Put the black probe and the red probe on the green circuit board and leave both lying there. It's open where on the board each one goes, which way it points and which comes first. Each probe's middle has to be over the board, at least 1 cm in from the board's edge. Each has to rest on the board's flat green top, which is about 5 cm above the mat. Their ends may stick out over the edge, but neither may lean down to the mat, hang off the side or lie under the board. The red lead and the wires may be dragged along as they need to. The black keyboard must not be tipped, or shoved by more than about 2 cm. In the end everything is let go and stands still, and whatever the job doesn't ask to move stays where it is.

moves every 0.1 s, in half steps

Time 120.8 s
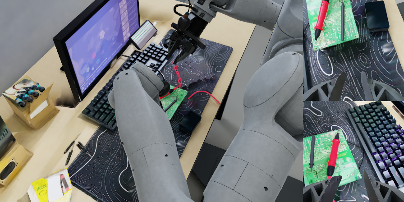C551 R517675435448574458437500577033e625652453 L503674377514591538574516435024e515613276

hold
hold
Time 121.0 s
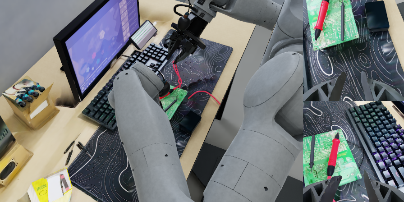C551 R517675435448575458437500578033e625652453 L503674377514591538574516435024e515613276

hold
hold
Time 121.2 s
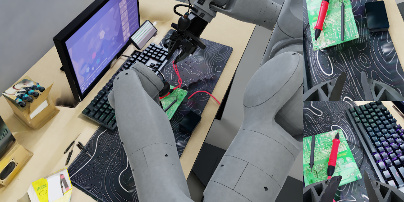C551 R517675435448575458437500578033e625652453 L503674377514591538574516435024e515613276

hold
hold
